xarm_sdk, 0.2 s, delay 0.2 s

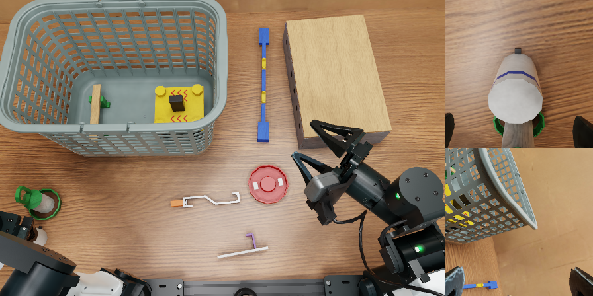R 245 -91 291, 68 73 -6, 37 -27 89, 76. L 132 504 103, 0 0 -100, 18 98 0, 85. Camera 21 35 895, 34 3 -94, -2 -100 -4
right.set_servo_cartesian([244.9, -91.2, 290.7, 94.0, -26.6, 135.2])
right.set_gripper_position(686)
left.set_servo_cartesian([131.7, 503.7, 103.1, -179.9, 0.0, 169.5])
left.set_gripper_position(770)

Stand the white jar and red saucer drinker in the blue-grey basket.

right.set_servo_cartesian([245.1, -91.2, 290.9, 93.9, -26.5, 135.2])
right.set_gripper_position(690)
left.set_servo_cartesian([132.4, 503.3, 65.9, -179.6, 0.3, 169.5])
left.set_gripper_position(777)
